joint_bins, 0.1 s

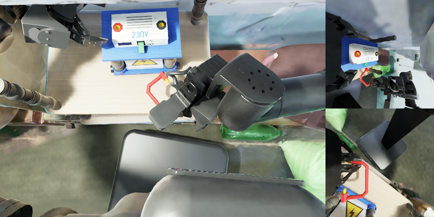R joints -70 -31 84 -137 -4 61 77, 261 13 120, -18 21 -96, 74 67 1, 11. L joints -93 72 -103 -98 65 7 -59, 469 210 224, 8 -87 -49, -100 -10 0, 100. Camera 168 55 730, 16 1 -99, 5 -100 0

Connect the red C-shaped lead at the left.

127 137 137 141 132 120 127 0 128 128 128 128 128 128 128 244
